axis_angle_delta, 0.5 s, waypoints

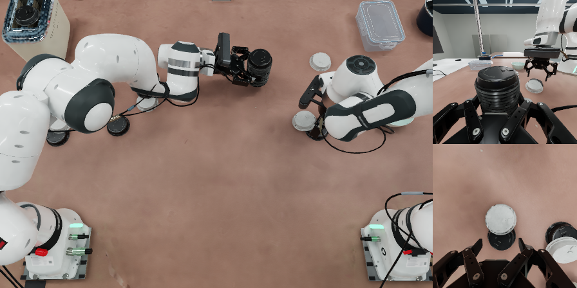R 359 -332 35, 0 0 -100, 83 -56 0, 89. L 552 -128 102, 1 -97 -22, -100 -1 0, 84. Camera -97 15 1034, 36 1 -93, 0 -100 -1

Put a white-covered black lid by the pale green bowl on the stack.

right position: -0.1 -0.2 -2.2; rotation: -0.19 -0.57 -0.80 0.2; gripper: 8.9
left gripper: 7.3
